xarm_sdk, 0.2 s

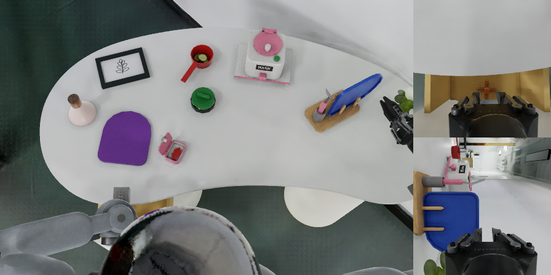R 528 -462 173, 85 53 1, -1 0 100, 19. L 237 204 -127, 15 1 -99, 5 -100 0, 32. Camera 2 -20 1143, 39 2 -92, 4 -100 0
right.set_servo_cartesian([528.4, -462.4, 172.7, 89.4, 0.2, 121.8])
right.set_gripper_position(159)
left.set_servo_cartesian([236.8, 204.2, -127.0, 180.0, -8.6, 2.9])
left.set_gripper_position(269)

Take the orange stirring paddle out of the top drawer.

right.set_gripper_position(166)
left.set_servo_cartesian([235.3, 204.0, -135.9, 180.0, -8.4, 2.8])
left.set_gripper_position(266)
